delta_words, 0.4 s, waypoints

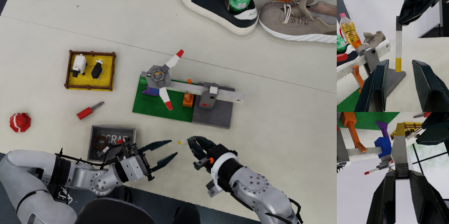R 58 761 164, -57 52 64, -82 -29 -50, 15. L 4 806 157, 90 -12 42, 44 25 -86, 27. Camera 947, 0 96 29, 100 0 0

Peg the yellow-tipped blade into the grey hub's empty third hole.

R left 3 down 3 tipnear 1 tipright 1 close 15 L right 0 close 1
